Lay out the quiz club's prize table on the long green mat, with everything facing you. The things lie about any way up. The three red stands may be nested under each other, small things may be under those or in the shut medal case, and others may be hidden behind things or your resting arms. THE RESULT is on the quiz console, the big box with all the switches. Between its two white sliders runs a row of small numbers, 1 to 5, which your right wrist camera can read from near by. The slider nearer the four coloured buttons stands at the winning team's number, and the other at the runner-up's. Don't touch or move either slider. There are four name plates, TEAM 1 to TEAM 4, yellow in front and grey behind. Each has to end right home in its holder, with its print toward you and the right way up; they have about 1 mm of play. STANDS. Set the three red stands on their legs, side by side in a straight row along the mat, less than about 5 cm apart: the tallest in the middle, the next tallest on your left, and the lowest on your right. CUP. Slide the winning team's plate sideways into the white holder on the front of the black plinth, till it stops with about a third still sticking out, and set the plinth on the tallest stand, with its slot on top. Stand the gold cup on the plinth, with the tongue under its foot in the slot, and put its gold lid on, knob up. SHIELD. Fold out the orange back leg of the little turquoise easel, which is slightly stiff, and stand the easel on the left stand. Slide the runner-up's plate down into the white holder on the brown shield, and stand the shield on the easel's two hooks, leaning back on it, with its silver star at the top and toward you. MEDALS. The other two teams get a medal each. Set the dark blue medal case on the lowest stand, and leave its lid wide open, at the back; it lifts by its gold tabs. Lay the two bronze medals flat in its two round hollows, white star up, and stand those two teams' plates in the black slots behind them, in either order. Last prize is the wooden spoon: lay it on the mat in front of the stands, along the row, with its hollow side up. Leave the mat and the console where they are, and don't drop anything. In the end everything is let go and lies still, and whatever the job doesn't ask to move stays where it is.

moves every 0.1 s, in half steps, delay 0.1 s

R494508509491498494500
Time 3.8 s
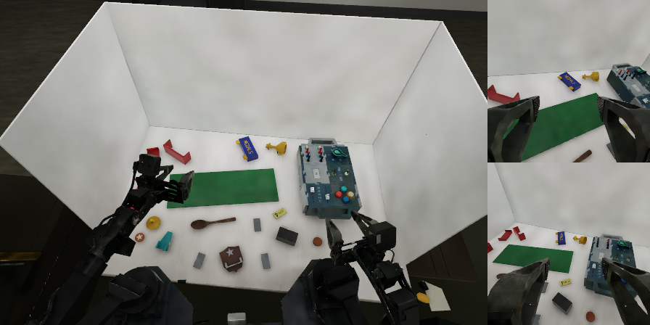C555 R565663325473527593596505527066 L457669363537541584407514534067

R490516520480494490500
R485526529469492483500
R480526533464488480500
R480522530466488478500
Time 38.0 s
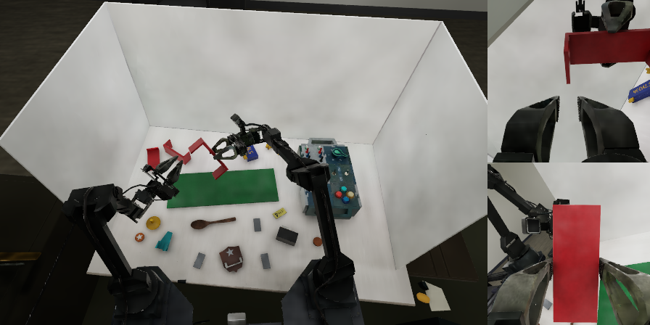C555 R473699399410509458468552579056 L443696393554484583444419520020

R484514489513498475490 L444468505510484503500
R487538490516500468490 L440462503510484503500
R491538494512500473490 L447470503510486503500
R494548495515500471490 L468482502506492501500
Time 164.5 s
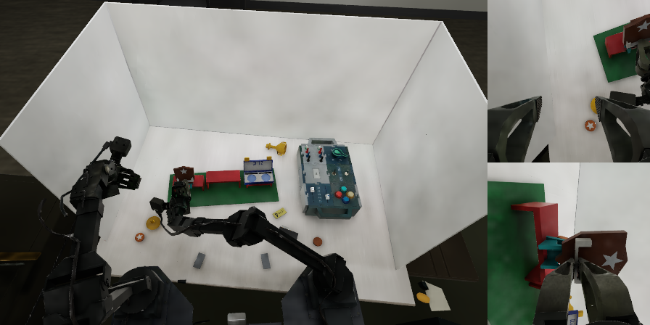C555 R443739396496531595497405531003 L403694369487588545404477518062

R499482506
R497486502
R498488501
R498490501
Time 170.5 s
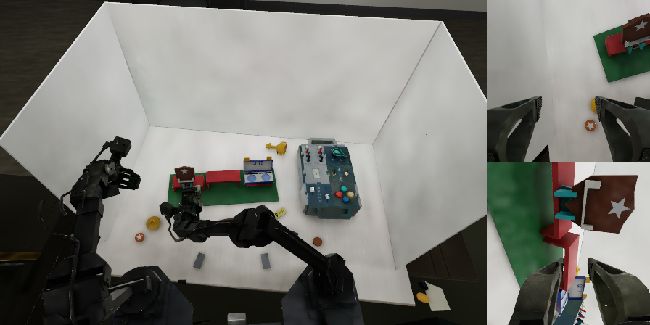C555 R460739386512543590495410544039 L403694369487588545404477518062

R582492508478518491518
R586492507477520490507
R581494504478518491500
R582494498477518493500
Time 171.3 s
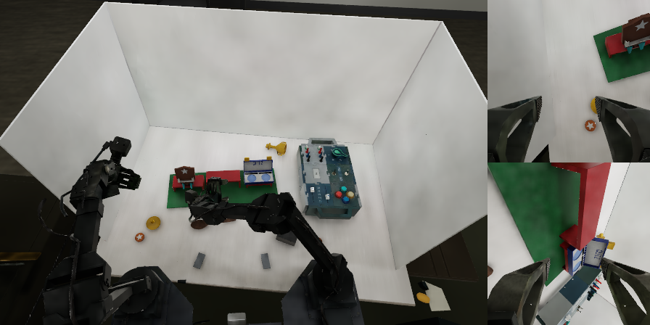C555 R488739386535563569498427568065 L403694369487588545404477518062

R575498483475514497500
R576498477473514498500
R581500471470516498500
R572500472474514499500
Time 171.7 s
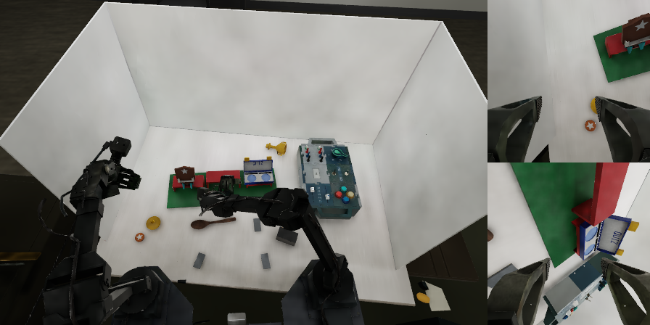C555 R500739383542572555503438579065 L403694369487588545404477518062

R570502466473514501500
R574502458470514500500
R565502463473514501500
R563502457472514503500
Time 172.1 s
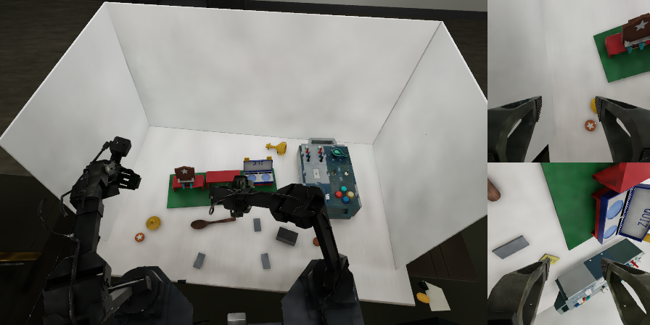C555 R512739377546580538511452587065 L403694369487588545404477518062

R565504447469514506500
R556502452472512506500
R554504449472512509500
R557506439470512510500
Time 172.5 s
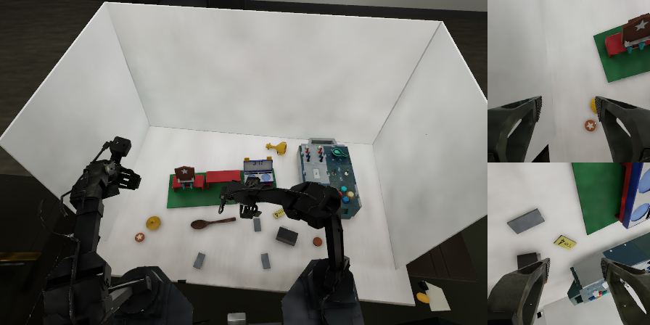C555 R522738369545587521520467592065 L403694369487588545404477518062

R548506448473510508500
R546508442473512511500
R543510437473512513500
R541512441474512512500
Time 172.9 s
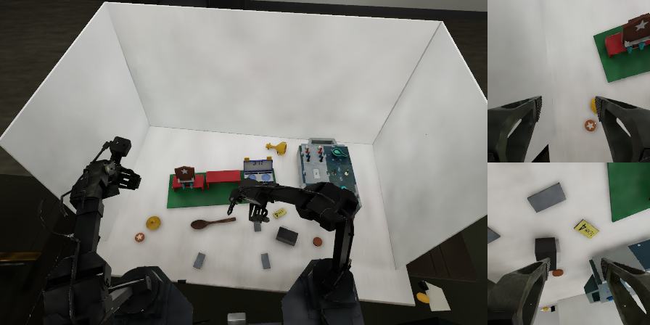C555 R530739360540592504528483595065 L403694369487588545404477518062

R532522456480508507500
R526530465486504505500
R522532473490502503500
R519528475492502503500
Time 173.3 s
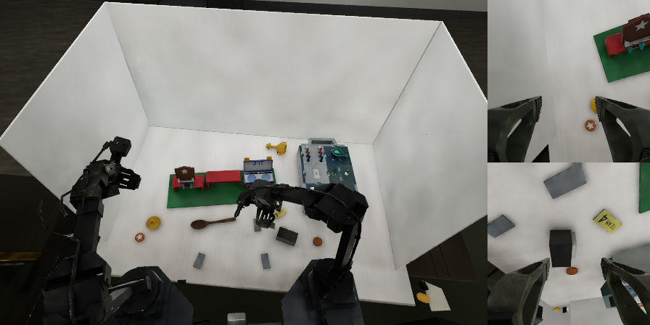C555 R534741354535593494534493594065 L403694369487588545404477518062

R518524481491502502500
R515522481493502500500
R515522481493500500500
R515524481493500500500
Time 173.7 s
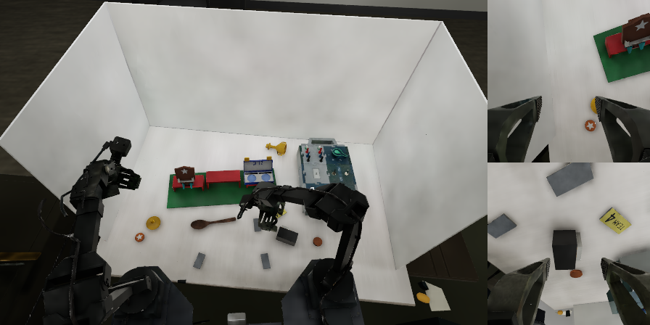C555 R536744352533594492535496594065 L403694369487588545404477518062

R517522479493500500500
R515520483492500499500
R513516485492500499500
R510514487493500498500
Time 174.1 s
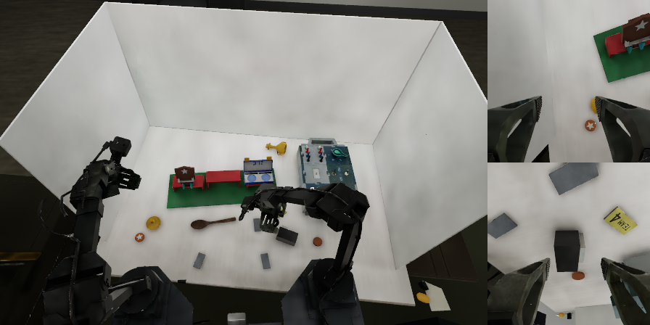C555 R537746351532594491536497593065 L403694369487588545404477518062

R510514487493500498500
R510514487495498496500
R509514488495498496500
R507510490
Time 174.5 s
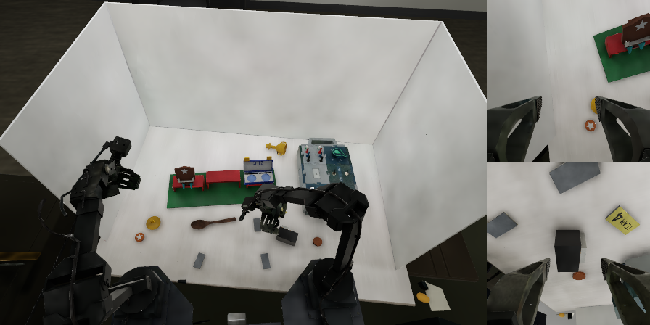C555 R538747350532594490536498593065 L403694369487588545404477518062

R505504494
R504504495
hold
hold
